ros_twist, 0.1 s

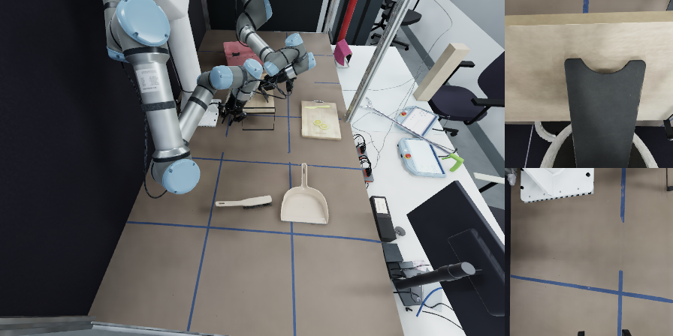R 258 -368 276, -43 -2 -90, 90 3 -43, 36. L 403 -24 238, -85 -3 -52, 3 -100 0, 41. Camera 438 -1128 1014, -4 56 -83, 100 7 -1

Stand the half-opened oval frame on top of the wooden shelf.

right_twist: {linear: {x: 0.000, y: 0.000, z: 0.000}, angular: {x: 0.00, y: 0.00, z: 0.00}}
right_gripper: {position: 0.036}
left_twist: {linear: {x: -0.005, y: 0.001, z: 0.002}, angular: {x: 0.00, y: 0.00, z: 0.00}}
left_gripper: {position: 0.001}
